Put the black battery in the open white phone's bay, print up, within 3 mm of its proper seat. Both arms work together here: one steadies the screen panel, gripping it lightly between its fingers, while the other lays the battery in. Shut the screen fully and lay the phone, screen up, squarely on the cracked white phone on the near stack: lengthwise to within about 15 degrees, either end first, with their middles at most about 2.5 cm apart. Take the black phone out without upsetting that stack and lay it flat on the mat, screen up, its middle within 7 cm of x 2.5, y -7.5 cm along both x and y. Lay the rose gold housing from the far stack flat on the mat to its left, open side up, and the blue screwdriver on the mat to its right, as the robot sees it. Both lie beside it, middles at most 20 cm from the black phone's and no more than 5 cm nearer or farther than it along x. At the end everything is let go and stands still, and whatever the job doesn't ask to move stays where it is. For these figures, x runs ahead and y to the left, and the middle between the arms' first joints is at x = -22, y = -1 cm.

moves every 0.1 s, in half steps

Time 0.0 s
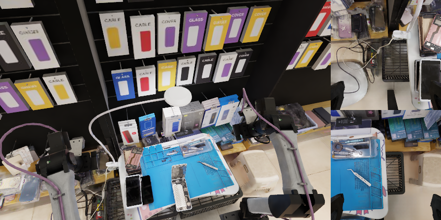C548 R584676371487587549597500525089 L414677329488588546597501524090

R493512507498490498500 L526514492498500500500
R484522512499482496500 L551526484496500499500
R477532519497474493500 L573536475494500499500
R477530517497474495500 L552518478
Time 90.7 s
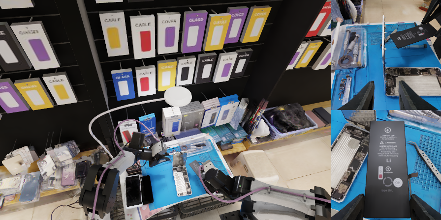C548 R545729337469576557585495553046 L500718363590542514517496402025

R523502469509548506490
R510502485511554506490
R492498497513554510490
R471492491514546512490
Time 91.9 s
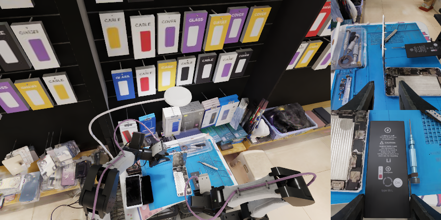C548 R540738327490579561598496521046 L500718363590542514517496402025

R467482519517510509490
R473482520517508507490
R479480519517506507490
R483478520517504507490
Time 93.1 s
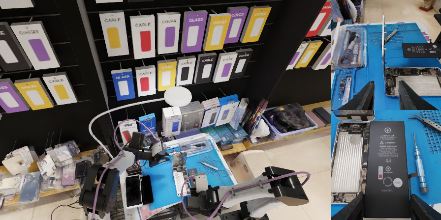C548 R536735330490574567599498517046 L500718363590542514517496402025

hold
hold
hold
hold
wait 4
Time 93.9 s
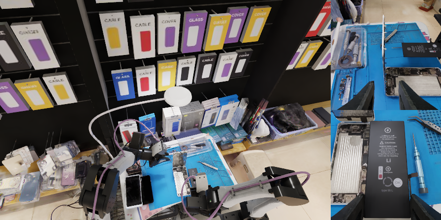C548 R536735330490573567599498517046 L500718363590542514517496402025

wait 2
R475508502 L514504504
R453512505496500501490 L529506509
R430516507 L537510510
R422514508495498505490 L543514513
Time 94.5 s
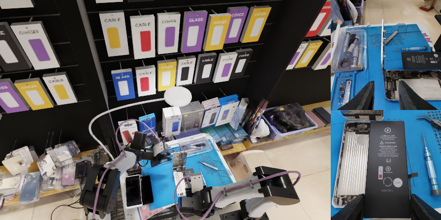C548 R530737330491574567599496517046 L502718363590542514517497402025

R442510505495498505490 L530516513
R450512506495498503490 L524518516498498502495
R457514505 L522516518498498500495
R454516507 L524514516
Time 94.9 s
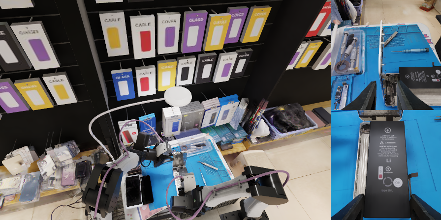C548 R522739331491574567599497517046 L505720363590542514517496402021

R469514505 L520512515
R477516504 L520510515500500500495
R483518505 L520510517500500500495
R483522505 L522512516
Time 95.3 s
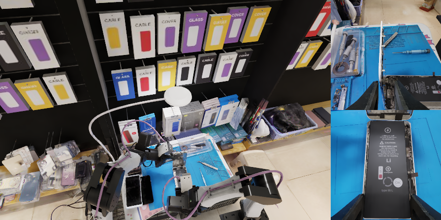C548 R520741331491574567599497517046 L507720363590542514517496402016

R483520505 L522512514
R485518506495498503490 L518510513
R487520506495498503490 L514508514
R489522506 L510508514
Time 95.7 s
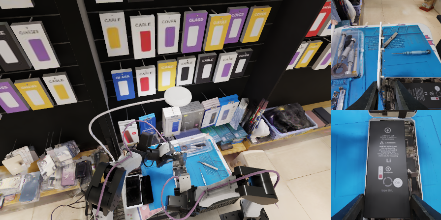C548 R518743332490574566599498517046 L508721363590542514517496402016

R495522505 L510508514
R498518502 L510508514
R502514502 L508508513
R504514501 L507506509500500500495
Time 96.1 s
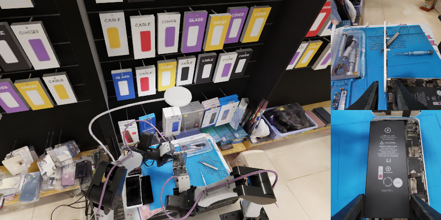C548 R517743332489574566599499517046 L509722365590542514517496402015

R506514501 L505502505500500500495
R506514501497498495490 L504498503502500500495
R506512501 L502498502502500500495
R504508501 L500500500500500500495
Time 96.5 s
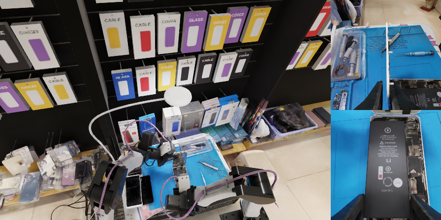C548 R518745332490575565598498518046 L510722365590542514517496402006

R502504500
hold
hold
hold
hold
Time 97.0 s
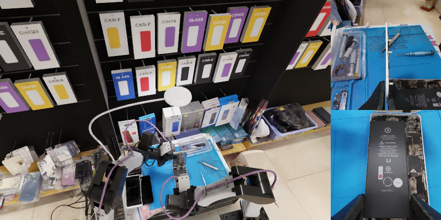C548 R518745332490575565598498518046 L510722365590542514517496402003

L500502500500500500496
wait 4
L500502500500500500509
hold
hold
hold
R502502502500500502490
R501504506499502504490
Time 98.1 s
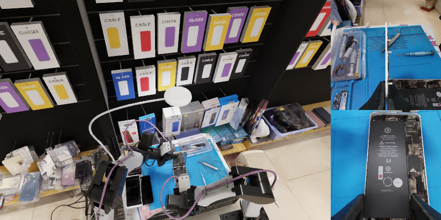C548 R518746333490575565598498518046 L510722365590542514518496402002

R501508506
R497510504
R494508501
R496506499
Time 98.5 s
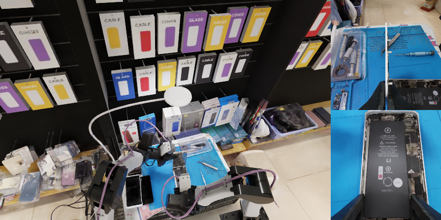C548 R519747333490575565599499517046 L510722365590542514518496402002

R494500499
R496500497
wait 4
R496500499
R494500499498496502490
R496502499
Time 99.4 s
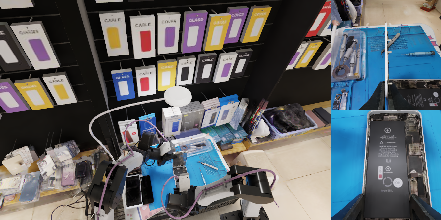C548 R518747333489575565599499517046 L510722365590542514518496402002

R496504499
hold
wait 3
R502500502
R501500504500502500490
